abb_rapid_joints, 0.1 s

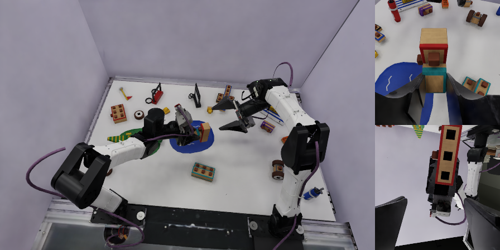R joints 13 119 109 -82 -56 81, 342 -60 241, -22 80 -57, -95 -31 -7, 85. L joints -28 84 39 33 44 8, 299 26 182, 31 -94 -18, -95 -31 2, 31. Camera -135 50 882, 56 2 -83, 7 -100 3
T_ROB_R: MoveAbsJ [13.1,119.2,109.2,-82.2,-55.6,80.5], vmax, fine, tool0;
T_ROB_R: g_MoveTo 84.9;
T_ROB_L: MoveAbsJ [-28.2,84.4,38.6,32.5,43.9,8.3], vmax, fine, tool0;
T_ROB_L: g_MoveTo 30.7;

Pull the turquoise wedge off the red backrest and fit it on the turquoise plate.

T_ROB_R: MoveAbsJ [13.1,119.6,107.2,-84.0,-59.3,80.8], vmax, fine, tool0;
T_ROB_R: g_MoveTo 84.4;
T_ROB_L: MoveAbsJ [-28.1,84.8,38.9,36.1,44.8,7.0], vmax, fine, tool0;
T_ROB_L: g_MoveTo 0.0;
